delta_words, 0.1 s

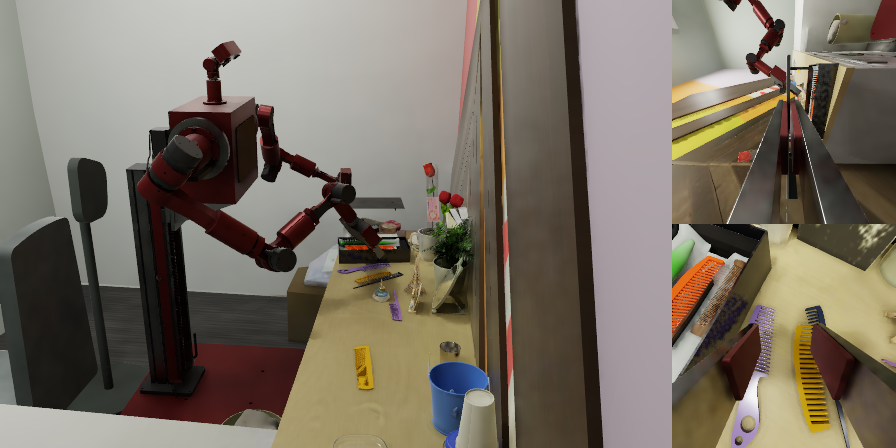R 137 803 1930, 54 81 24, 43 -2 -90, 41. L 44 744 2348, 3 1 -100, -1 100 1, 2. Camera 882, 0 34 94, 100 0 0

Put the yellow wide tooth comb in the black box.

R left 18 down 43 near 43 tipnear 3 ccw 5 close 1 L right 0 close 2
